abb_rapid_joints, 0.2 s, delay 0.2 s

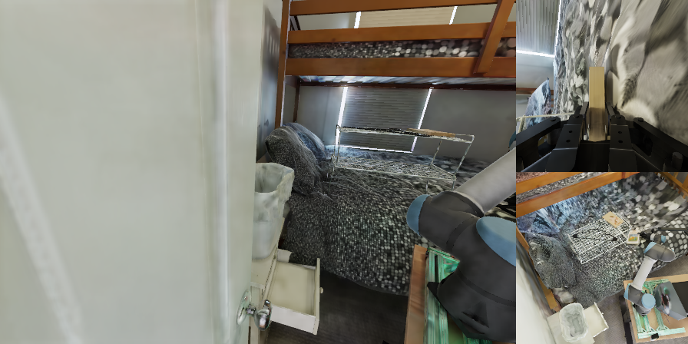R joints -249 -33 81 -151 -24 7, 597 -564 49, 89 24 -39, -34 -22 -92, 18. Camera -422 518 500, 94 9 -34, 10 -99 3
MoveAbsJ [-249.4,-33.1,81.0,-150.8,-23.5,6.9], vmax, fine, tool0;
g_MoveTo 18.0;

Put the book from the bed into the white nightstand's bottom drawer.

MoveAbsJ [-254.0,-45.9,91.6,-137.7,-23.2,-4.9], vmax, fine, tool0;
g_MoveTo 0.2;
